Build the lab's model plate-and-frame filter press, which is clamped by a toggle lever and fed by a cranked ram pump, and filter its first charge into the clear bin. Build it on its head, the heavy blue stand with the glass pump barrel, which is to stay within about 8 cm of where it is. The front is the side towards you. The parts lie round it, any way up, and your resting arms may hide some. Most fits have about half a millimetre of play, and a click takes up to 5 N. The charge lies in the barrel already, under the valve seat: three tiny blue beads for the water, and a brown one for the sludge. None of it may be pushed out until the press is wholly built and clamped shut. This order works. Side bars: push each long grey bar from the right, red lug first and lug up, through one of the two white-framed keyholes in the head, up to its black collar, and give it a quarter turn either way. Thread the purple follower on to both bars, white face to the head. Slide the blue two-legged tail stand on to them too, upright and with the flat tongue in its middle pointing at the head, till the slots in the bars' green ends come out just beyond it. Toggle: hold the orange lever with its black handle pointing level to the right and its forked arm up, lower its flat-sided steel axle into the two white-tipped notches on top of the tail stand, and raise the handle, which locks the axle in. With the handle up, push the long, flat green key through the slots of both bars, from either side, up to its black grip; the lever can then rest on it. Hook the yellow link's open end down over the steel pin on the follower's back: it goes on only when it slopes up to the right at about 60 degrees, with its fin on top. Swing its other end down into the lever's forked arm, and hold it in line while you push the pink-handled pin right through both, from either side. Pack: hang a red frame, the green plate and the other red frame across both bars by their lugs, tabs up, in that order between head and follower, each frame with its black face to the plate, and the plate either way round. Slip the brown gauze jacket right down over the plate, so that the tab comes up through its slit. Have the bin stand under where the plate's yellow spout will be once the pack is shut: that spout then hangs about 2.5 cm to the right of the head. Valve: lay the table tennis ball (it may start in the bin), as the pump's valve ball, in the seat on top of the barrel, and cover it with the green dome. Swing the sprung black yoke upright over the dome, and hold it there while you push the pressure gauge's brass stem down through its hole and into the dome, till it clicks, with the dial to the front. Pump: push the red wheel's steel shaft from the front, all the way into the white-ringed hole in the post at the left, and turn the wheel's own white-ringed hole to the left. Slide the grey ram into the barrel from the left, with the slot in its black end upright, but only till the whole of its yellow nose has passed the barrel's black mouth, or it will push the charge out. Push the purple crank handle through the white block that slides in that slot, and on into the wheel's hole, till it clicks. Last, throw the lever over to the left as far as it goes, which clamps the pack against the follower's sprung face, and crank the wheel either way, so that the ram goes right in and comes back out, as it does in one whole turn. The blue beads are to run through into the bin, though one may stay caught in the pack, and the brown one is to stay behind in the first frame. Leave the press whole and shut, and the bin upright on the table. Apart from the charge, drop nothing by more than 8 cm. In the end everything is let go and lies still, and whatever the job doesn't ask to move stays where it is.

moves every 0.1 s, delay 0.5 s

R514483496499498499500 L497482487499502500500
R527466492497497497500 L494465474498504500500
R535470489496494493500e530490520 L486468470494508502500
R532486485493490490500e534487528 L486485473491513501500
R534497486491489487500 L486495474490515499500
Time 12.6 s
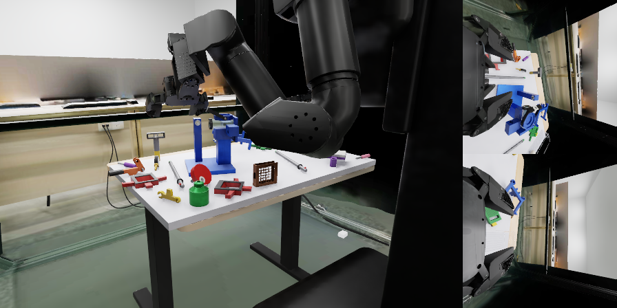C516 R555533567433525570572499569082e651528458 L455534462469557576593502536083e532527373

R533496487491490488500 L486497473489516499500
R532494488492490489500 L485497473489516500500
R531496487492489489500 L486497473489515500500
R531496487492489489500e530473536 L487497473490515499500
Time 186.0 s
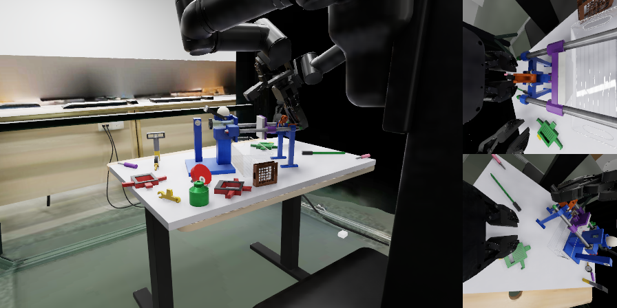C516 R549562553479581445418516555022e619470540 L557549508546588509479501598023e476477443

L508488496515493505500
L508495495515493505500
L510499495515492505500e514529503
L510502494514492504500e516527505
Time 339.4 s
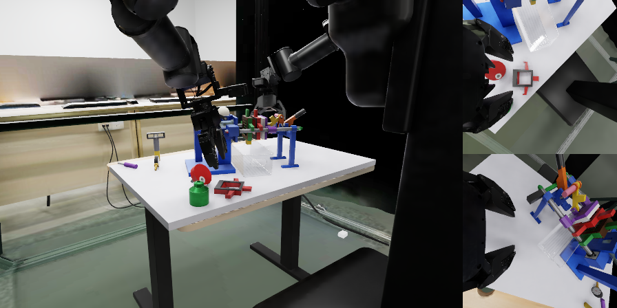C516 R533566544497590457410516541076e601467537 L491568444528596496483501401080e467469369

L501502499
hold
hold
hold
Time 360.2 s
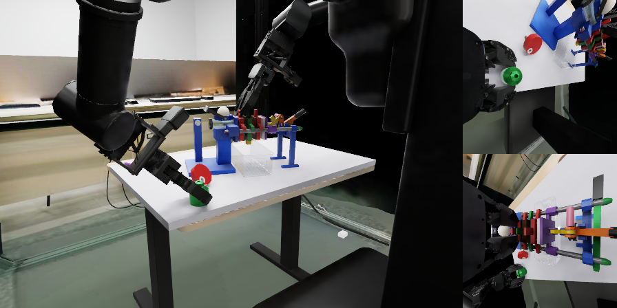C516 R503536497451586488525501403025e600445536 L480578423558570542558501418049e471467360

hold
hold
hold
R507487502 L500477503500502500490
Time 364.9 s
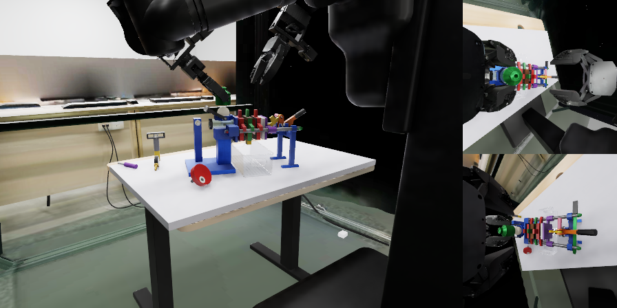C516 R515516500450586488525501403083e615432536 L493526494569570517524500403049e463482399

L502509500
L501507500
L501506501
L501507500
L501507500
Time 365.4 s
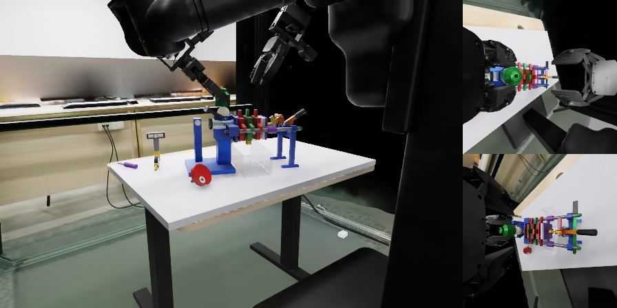C516 R515516500450586488525501403083e615432536 L493527495569570517523501403049e463482399

L500507500
L500508500
L501505500
L501503500
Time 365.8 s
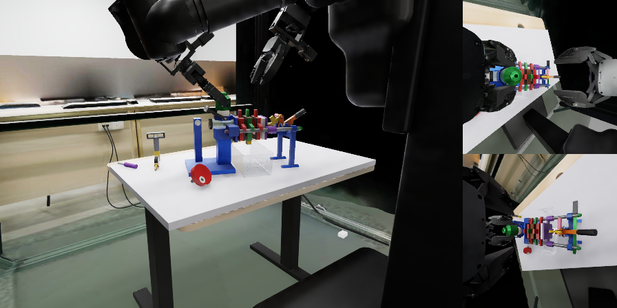C516 R515516500450586488525501403083e615432536 L493530495569570517523501403049e464483399

hold
hold
hold
L501503500
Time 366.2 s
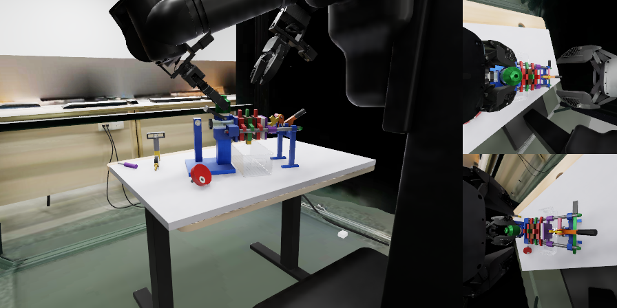C516 R515516500450586488525501403083e615432536 L493533495569570517523501403049e464484399

L502505500
L502506499
L501504499
L499503498
L499503499
L499504500
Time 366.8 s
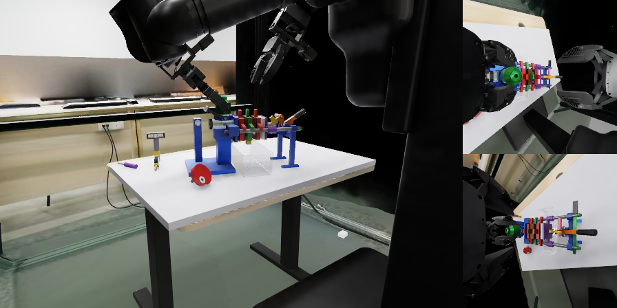C516 R515516500450586488525501403083e615432536 L493533495569570517523501403049e464484399

L500504500
L501503500
hold
hold
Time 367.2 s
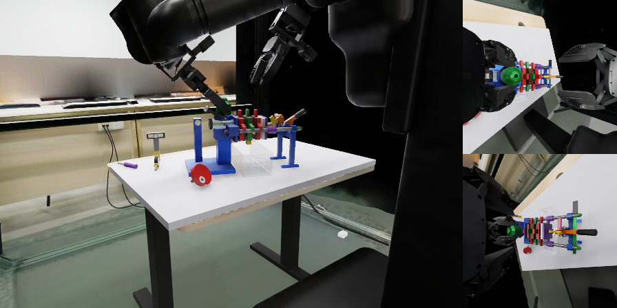C516 R515516500450586488525501403083e615432536 L493534495569570517523501403049e464485399

hold
hold
L500501500500499500514
L500501500500499500510
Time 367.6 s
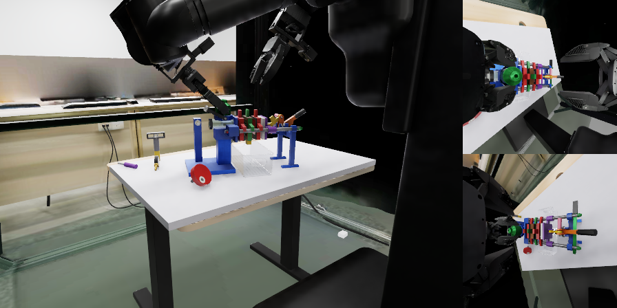C516 R515516500450586488525501403083e615432536 L493535495569570517523501403049e464485399

L500501500500499500508
L500499499
hold
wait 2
L489489497
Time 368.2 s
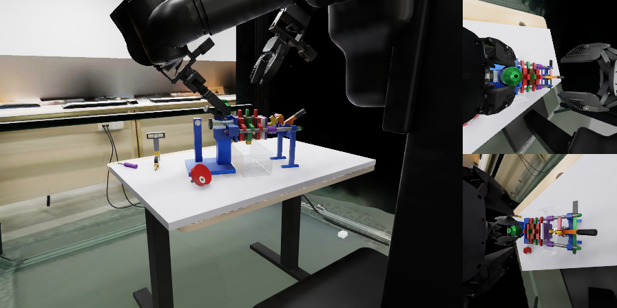C516 R515516500450586488525501403083e615432536 L493536495569570518524501403056e465485399

L479479495
L471472496
L473473491499496502500
L475475484497491503500
L484484487498493503500
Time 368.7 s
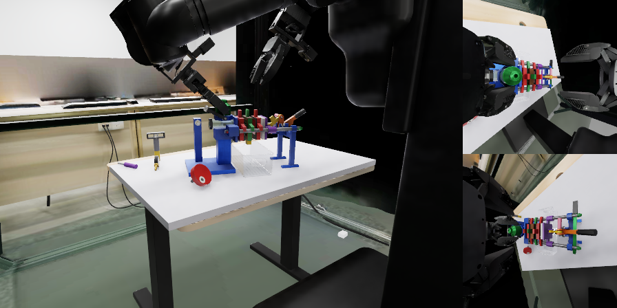C516 R515516500450586488525501403083e615432536 L493535494570570517523501403058e464485398

L491494489497491504500
L495501486494487504500
L491505483492484505500
L490507486492484506500
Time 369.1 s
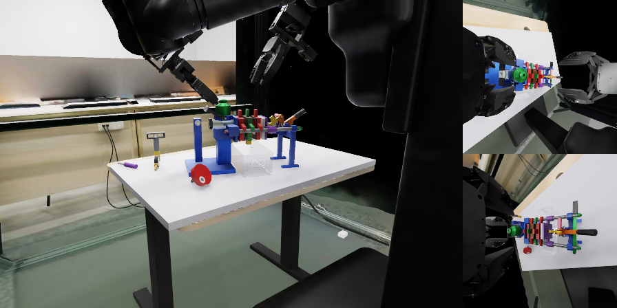C516 R515516500450586488525501403083e615432536 L484527490568571518527499404058e463480396

L488509490492484506470
L486510493493484505470
R486503497499501503500 L485511496493485505475
R471507494498501507500 L486510498494487505490
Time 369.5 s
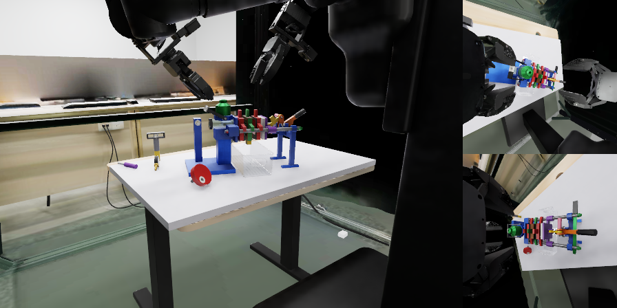C516 R515516500450586488525501403083e615432536 L479525485561576524543494410058e462475387

R471509493498500507500 L489508500496490504500
R472509493497500507500 L489509501495490503500
R468509492497501508500 L487511502494489504500
R472509492497501507500 L488509503495490504500
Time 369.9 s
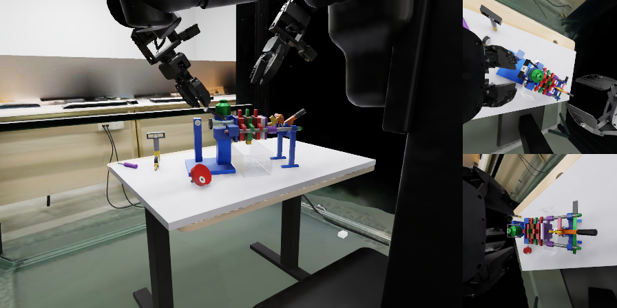C516 R513516499449585488525501403083e614433536 L473530481547584528566488426031e463472382

R471509493497501507500 L487509502496490504500
R467509494497501508500 L486510502495488504500
R472509493498501507500e484513498 L488509502495490503500
R487506496499500503500e492504498 L486511503495489504500
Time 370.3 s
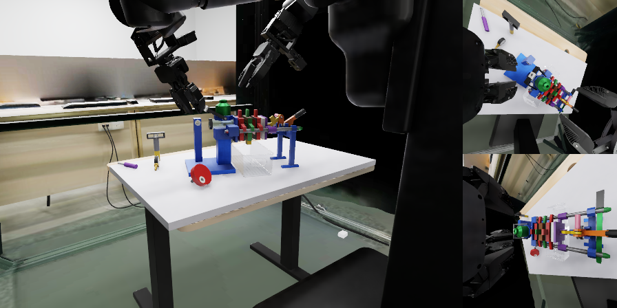C516 R502519497440579486525501403083e609438537 L468534480539588528576487436028e463472383

R497504500 L480515504494485505500
R500501502 L478518506492484505500
L477518508492484505500
L476519511493484505500
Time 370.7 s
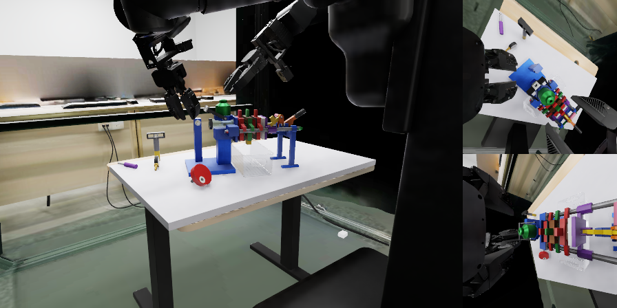C516 R489521493432571484524500403083e604444537 L463538480530592527586487450028e462474387

L475521513493484505500
L484513509496490503500
L485512511496491503500
L479515513495489504500
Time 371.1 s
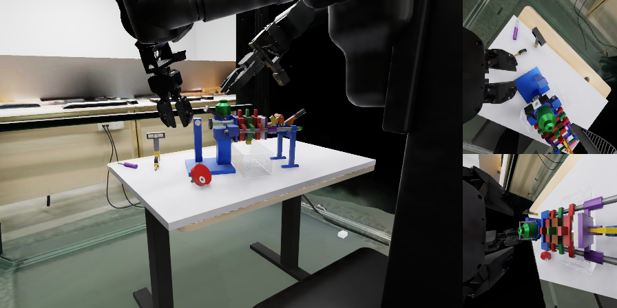C516 R487522493431570483524500403083e602445536 L455545482518596523595489470028e462477395

L480516514495490503500
L484512511496492502500
L485510510497494502500
L489508510498495502500
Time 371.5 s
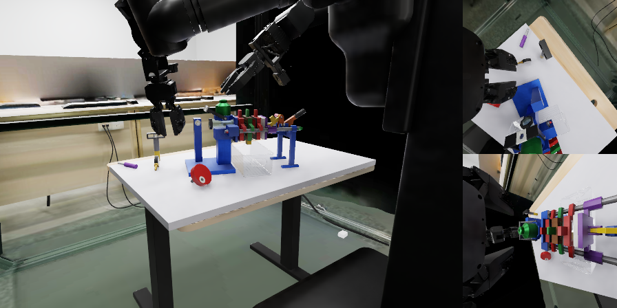C516 R487522493431570483524500403083e602445536 L446552485509598517599493489028e464481407

L490507508499496502500
L492505507499497501500
L493503506499497501500
L495502506
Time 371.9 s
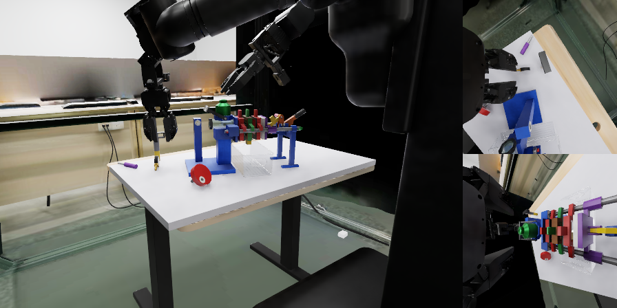C516 R487522493431570483524500403083e602445536 L439558489503599511600497502028e466482418

L496502505500498501500
L495502504499498501500
L496502504e501492509
L496501505500498500500e500491508
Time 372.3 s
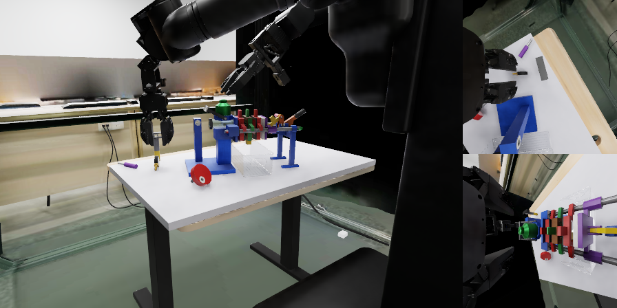C516 R487522493431570483524500403083e602445536 L435562491500600509600499508028e468483424

L496499503
L498498502
L500499502
hold
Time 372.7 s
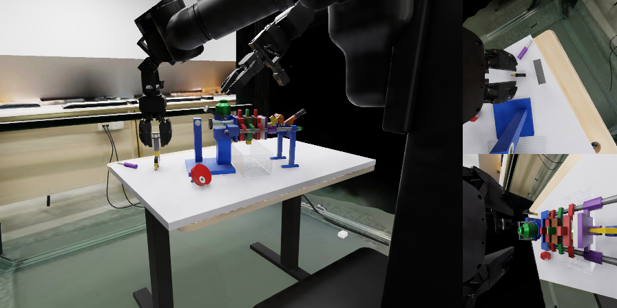C516 R487522493431570483524500403083e602445536 L434563493499600508599500510028e469483427

hold
L500498501
L500498501
hold
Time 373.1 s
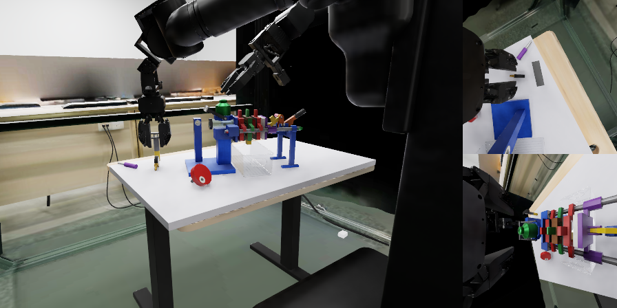C516 R487522493431570483524500403083e601445536 L433564493499600508599500512028e469481429

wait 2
R490510498
R482518497
R486517496
R489514498
R488513497
R489513496
R492511497
R493508498
R494507498
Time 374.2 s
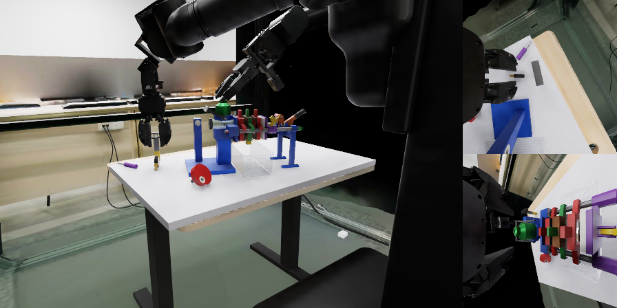C516 R482527492431570484524501403083e596448535 L433563494499600508599500512028e469481429

R494507498
R494507498
R495506497e497512499
R495505498e498512499
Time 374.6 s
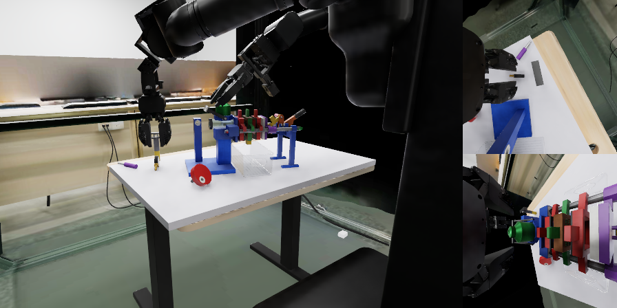C516 R478532491431570484524501403083e592451533 L433563494499600508599500512028e469481429

R497503497499501501494
R498500499500501501494
R499500498500500500494
R499499498500500500488
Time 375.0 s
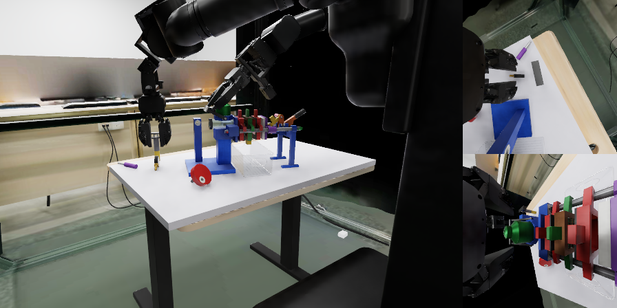C516 R476534491431570484524501403083e590453532 L433563494499600508599500512028e469481429

R499499498499500500488
R499498499499500500488
R499498499500500501488
R499499500500500501488
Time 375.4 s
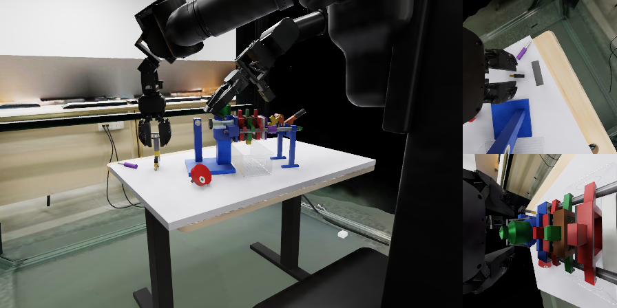C516 R475536491431570484523501403079e590456532 L433563494499600508599500512028e469481429

R499499500500500501494
R499499500500500500494
R499499500500500500494
R499499500500500500504
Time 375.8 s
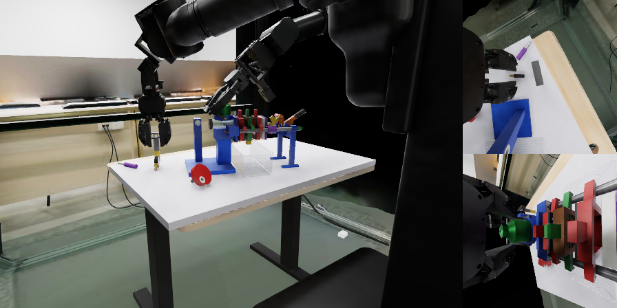C516 R476536490431571483524500403068e590456532 L433563494499600508599500512028e469481429

hold
hold
hold
hold
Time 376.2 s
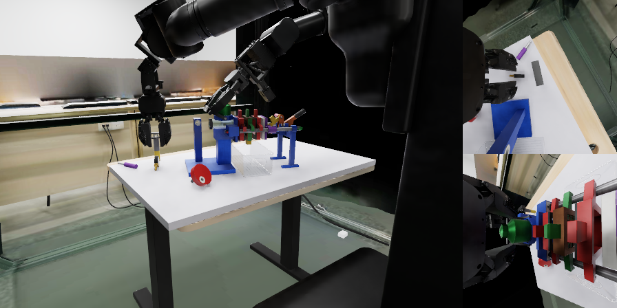C516 R476536490431570483524500403068e590455532 L433563494499600508599500512028e469481429

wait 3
R503493501 L499511502
R508487502 L499522503499500501500
R513484503 L500527501
R514486503 L502526501
R509492502 L501516500
R509494502 L502513499
R510495503 L501513500
R511495503 L501514500
R507497501 L501510500
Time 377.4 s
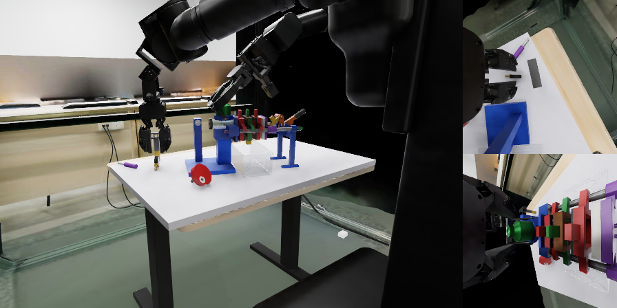C516 R479532491431570483524500403068e593453534 L432570495498600507599501512028e471483431

R506498502 L501505500
R506498502 L501502499
R507498502 L501502499
R507499502 L501502499e498495500
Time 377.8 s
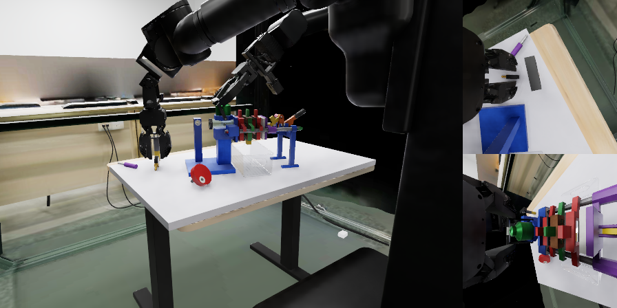C516 R483530492431570483524500403068e597452535 L432575495498600507599501512028e472485433

R507499502 L501502499e498495500
R507499502 L498501499
R505499501 L498501499
R503500501 L500501499500500500472
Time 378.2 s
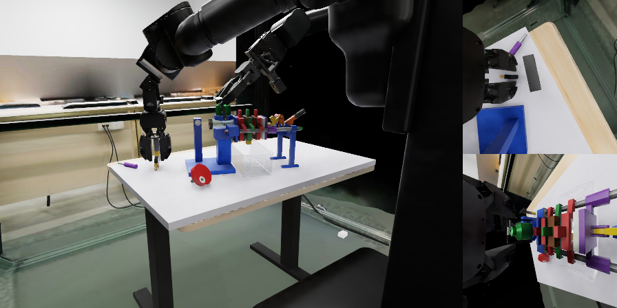C516 R485529492431570483524500403068e599451536 L432576495498600507599501512028e473485433

L500501500500501500472
L500501500500501500479
L501501499500500500489
L501502499500500500489
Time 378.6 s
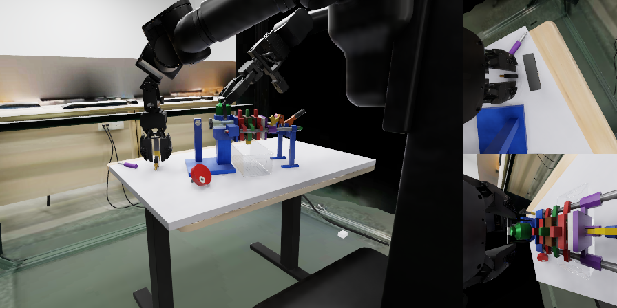C516 R487529493431570483524500403068e601451537 L432577495498600507599501512028e472484433

L501502499499500500489
L501502499
hold
hold
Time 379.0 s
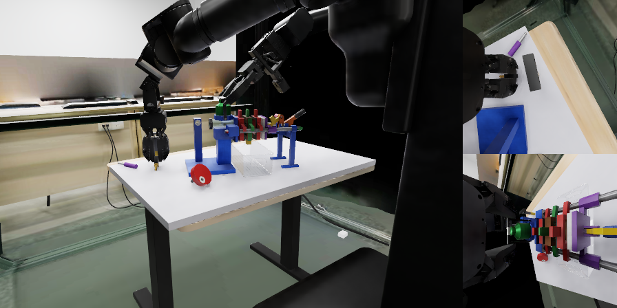C516 R487528493431570483524500403068e601451537 L432576495498600507599501512012e472484433

hold
hold
L503485499501502499490
L505469499502503498490
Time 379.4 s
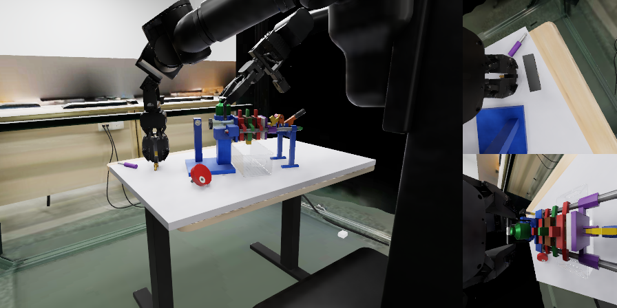C516 R488528493431570483524500403068e602451537 L432576495498600507599501512012e472484433

L509453501507507496490
L515447502511511493490
L519449499512513492490
L518451500512513493490
L520456500512513493490
L519459500512513493490
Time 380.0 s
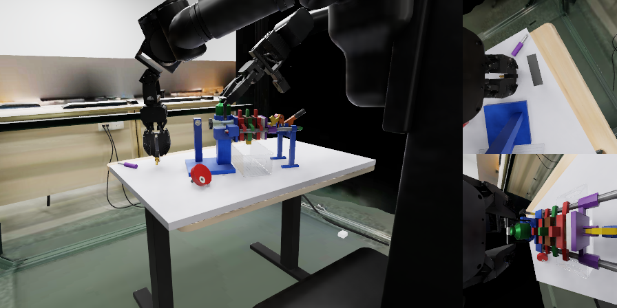C516 R488528493431570483524500403068e602451537 L434569495501600509600498508012e469481429

L520463499512513492490
L520464500512513492490
L520467499512513492490
L520469500512513493490
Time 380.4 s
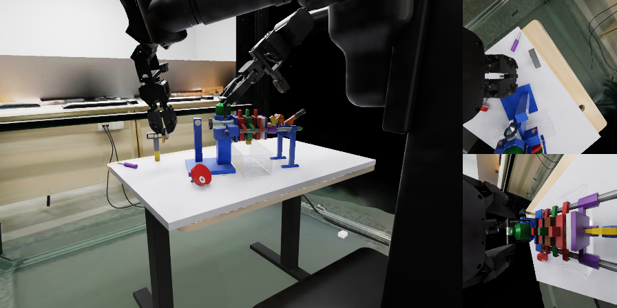C516 R488528493431570483524500403068e602451537 L442550495515596523599487490012e462474413

L519473499512513493490
L521475498512513492490
L521476498512513491490
L521476498512513492490
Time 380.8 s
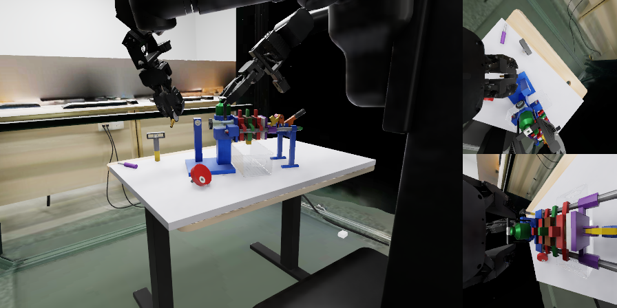C516 R488528493431570483524500403068e602451537 L451535495531588534593479469012e460470402

L520476498511513492490
L520476498511513492490
L520477499512512492490
L519479498512512492490
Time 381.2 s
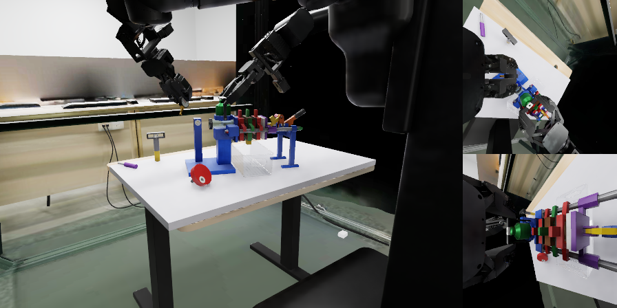C516 R488528493431570483524500403068e602451537 L460524495548577541582477448012e460469394

L519482498511513491490
L520484499511513491490
L521488500512513492490
L521490499512512492490
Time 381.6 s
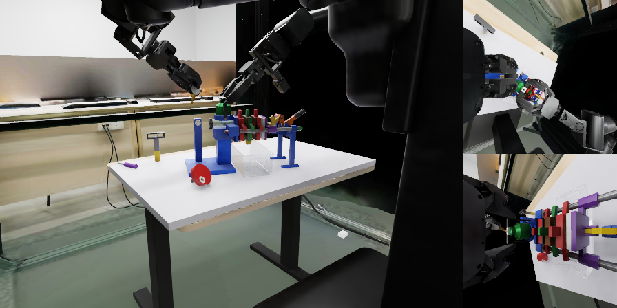C516 R488528493431570483524500403068e602451537 L469514495564564542567479429012e461469391

L513495499506507495490
L511498499505507495490e503513507
L512498499507508495490e503515509
L514500500508508494490
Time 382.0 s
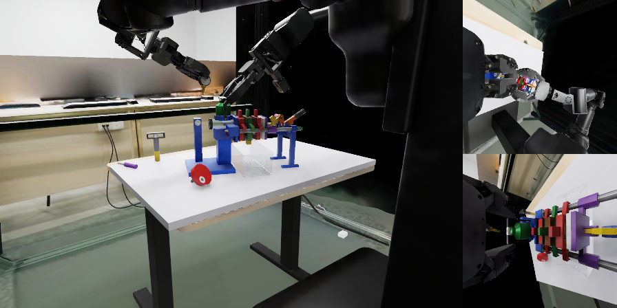C516 R488528493431570483524500403068e602451537 L478507494579549538551485415012e461472392

L507500500504504497490
L505500500503503497490
L506500500504504497490
L507502500504504497490
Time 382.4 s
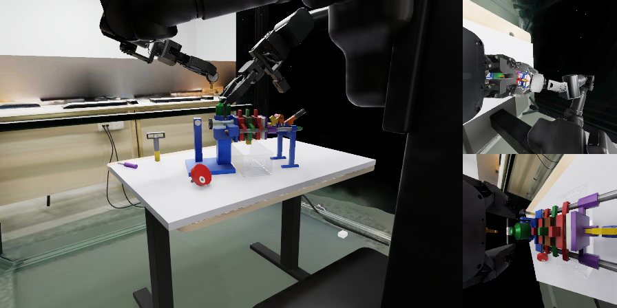C516 R488528493431570483524500403068e602451537 L484504494587539532538491408012e462476394

L506502500503503498490
L505501499503503498490
L506500499504504497490
L505501500503503497490
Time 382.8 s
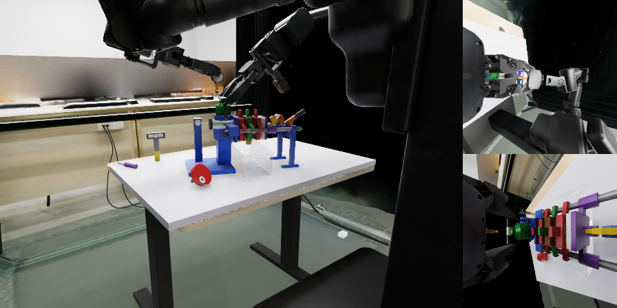C516 R488528493431570483524500403068e602451537 L487504494590532528531495405012e463480397

L503501501e499498503
Le498495500
hold
hold
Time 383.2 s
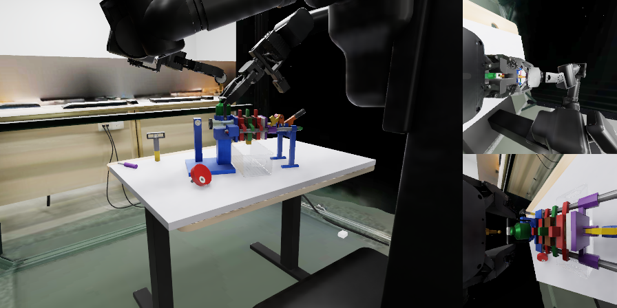C516 R488528493431570483524500403068e602451537 L490505494593528525526499403012e463482399

hold
hold
hold
hold
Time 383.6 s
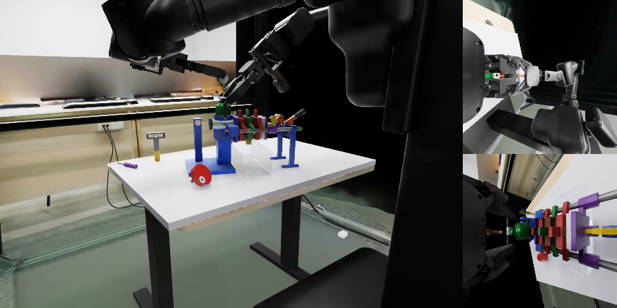C516 R488528493431570483524500403068e602451537 L491505494594526523524500403012e463482400

hold
L500502500
L500504500501500501490
R501500500 L500506501
L501508501
L502506500
L502503500
hold
